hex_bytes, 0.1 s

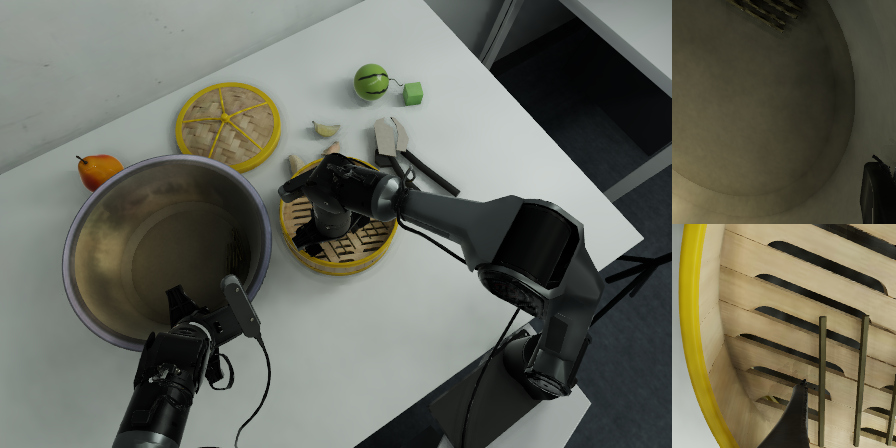R 2 733 250, 2 100 -1, 85 -1 53, 68. L -204 692 89, -17 94 29, 43 34 -84, 6. Camera 783, 1 94 35, 100 -1 0

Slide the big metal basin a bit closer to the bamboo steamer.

80080080080080080052A7FA802800800800800FFF
